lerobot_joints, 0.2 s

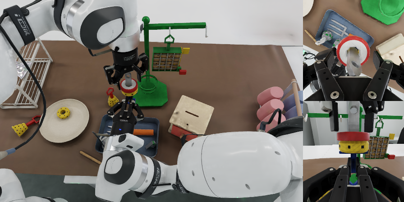R joints 60 14 17 -122 -98 92 135, 380 94 236, 100 -9 1, -9 -100 0, 12. L joints -58 -6 14 -103 -1 94 -69, 396 91 300, -9 1 -100, 49 -87 -5, 74. Camera -14 -2 856, 52 2 -85, 3 -100 0
{"right_j1.pos": 60.5, "right_j2.pos": 14.2, "right_j3.pos": 16.8, "right_j4.pos": -121.9, "right_j5.pos": -97.9, "right_j6.pos": 91.6, "right_j7.pos": 135.5, "right_grip.pos": 14, "left_j1.pos": -57.9, "left_j2.pos": -6.1, "left_j3.pos": 14.2, "left_j4.pos": -103.4, "left_j5.pos": -0.7, "left_j6.pos": 93.8, "left_j7.pos": -68.9, "left_grip.pos": 85}

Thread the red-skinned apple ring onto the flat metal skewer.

{"right_j1.pos": 60.4, "right_j2.pos": 14.4, "right_j3.pos": 16.7, "right_j4.pos": -121.8, "right_j5.pos": -97.7, "right_j6.pos": 91.5, "right_j7.pos": 135.4, "right_grip.pos": 0, "left_j1.pos": -57.9, "left_j2.pos": -5.9, "left_j3.pos": 14.1, "left_j4.pos": -103.2, "left_j5.pos": -0.1, "left_j6.pos": 93.8, "left_j7.pos": -69.2, "left_grip.pos": 86}
